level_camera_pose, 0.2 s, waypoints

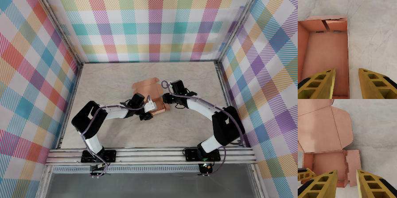R 108 860 507, -37 79 48, 92 26 29, 28. L -1 922 429, 63 75 20, 31 0 -95, 37. Camera 963, -1 86 50, 100 1 0
R527715377463579548592526529028 L500731357563575520531500405037

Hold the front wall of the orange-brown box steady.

R527717377463581545592526529036 L500731357563575520531500405021
